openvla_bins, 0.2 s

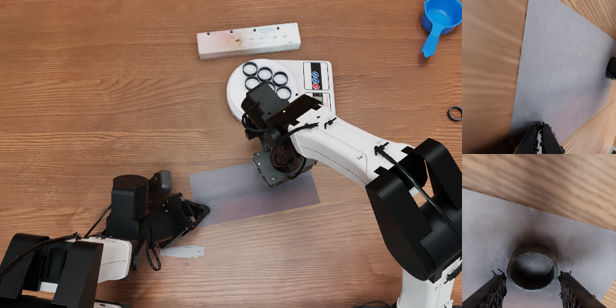R 99 38 921, 0 35 94, 88 -45 16, 31. L -55 113 904, 70 -14 70, 55 -52 -65, 0. Camera 901, -1 -33 -94

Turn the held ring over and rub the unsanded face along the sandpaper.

113 128 121 125 116 128 0 128 128 128 127 126 128 0
